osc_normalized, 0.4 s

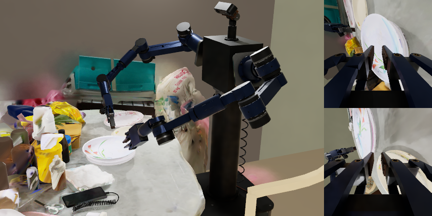R 551 -139 84, 2 84 -55, -5 -55 -84, 16. L 551 141 99, 20 -76 -62, -6 62 -78, 17. Camera 935 1678 851, -32 -88 -34, -94 34 0

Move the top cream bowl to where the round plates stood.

[-0.077, -0.085, 0.000, -0.013, -0.005, -0.001, 0.54, -0.090, -0.120, 0.001, -0.020, 0.011, -0.006, 0.50]
